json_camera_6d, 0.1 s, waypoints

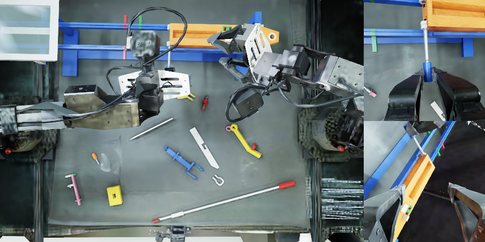R 77 -146 562, -73 -30 61, -45 -46 -76, 60. L -34 -115 641, 24 -48 85, 97 3 -26, 11. Camera 839, 0 -2 -100
{"right": {"position": [0.077, -0.146, 0.562], "rotation": [-0.510, 0.837, -0.199, -0.455, -0.459, -0.763], "gripper": 0.060}, "left": {"position": [-0.034, -0.115, 0.641], "rotation": [-0.101, -0.877, -0.469, 0.966, 0.025, -0.256], "gripper": 0.011}}

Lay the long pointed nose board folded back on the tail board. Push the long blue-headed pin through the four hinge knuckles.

{"right": {"position": [0.077, -0.146, 0.563], "rotation": [-0.512, 0.836, -0.198, -0.452, -0.458, -0.766], "gripper": 0.061}, "left": {"position": [-0.034, -0.117, 0.641], "rotation": [-0.104, -0.882, -0.460, 0.966, 0.021, -0.258], "gripper": 0.000}}
